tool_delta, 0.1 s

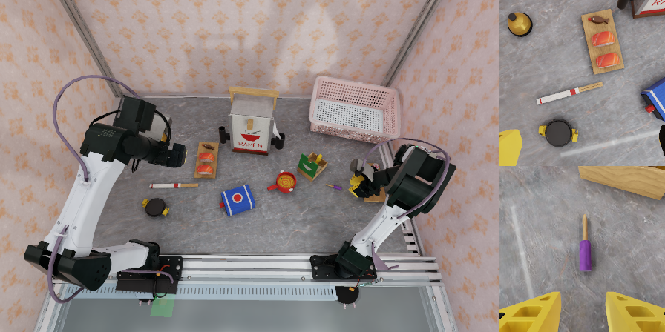R 377 895 441, -65 75 11, 32 14 94, 31. L -239 653 424, 10 88 47, 98 0 -21, 93. Camera 939, 1 86 50, 100 -1 0

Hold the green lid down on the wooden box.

R505497502504506502501 L500500500500500500501
